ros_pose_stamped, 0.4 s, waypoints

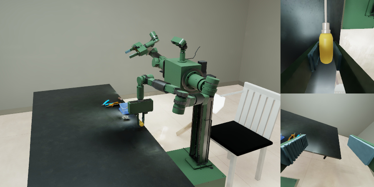R 266 -470 329, 93 1 -36, 11 -96 27, 86. L 431 278 40, -1 1 -100, -100 2 1, 25. Camera 946 1677 785, -32 -88 -34, -94 34 0
right_pose: {position: {x: 0.2663, y: -0.4698, z: 0.3293}, orientation: {x: 0.816, y: 0.125, z: 0.559, w: 0.080}}
right_gripper: {position: 0.0859}
left_pose: {position: {x: 0.4307, y: 0.2779, z: 0.0404}, orientation: {x: -0.702, y: 0.713, z: 0.006, w: 0.000}}
left_gripper: {position: 0.0255}

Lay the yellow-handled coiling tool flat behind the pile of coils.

right_pose: {position: {x: 0.2663, y: -0.4697, z: 0.3291}, orientation: {x: 0.816, y: 0.125, z: 0.559, w: 0.080}}
left_pose: {position: {x: 0.4733, y: 0.2197, z: 0.0604}, orientation: {x: -0.861, y: 0.509, z: 0.007, w: 0.005}}
left_gripper: {position: 0.0000}
